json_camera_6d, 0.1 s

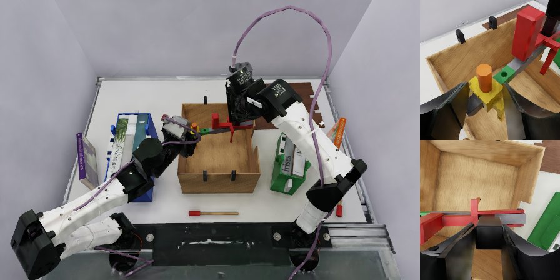R 90 -84 795, -14 -17 98, 98 -17 11, 26. L -58 -29 810, 55 -69 48, 84 48 -26, 43. Camera 944, 0 -51 -86
{"right": {"position": [0.090, -0.084, 0.795], "rotation": [-0.144, -0.971, -0.190, 0.980, -0.167, 0.108], "gripper": 0.026}, "left": {"position": [-0.058, -0.029, 0.810], "rotation": [0.055, -0.542, -0.838, 0.836, 0.484, -0.258], "gripper": 0.043}}

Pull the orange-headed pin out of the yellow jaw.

{"right": {"position": [0.090, -0.084, 0.795], "rotation": [-0.144, -0.971, -0.190, 0.980, -0.167, 0.108], "gripper": 0.000}, "left": {"position": [-0.056, -0.039, 0.800], "rotation": [0.021, -0.519, -0.855, 0.837, 0.477, -0.269], "gripper": 0.042}}
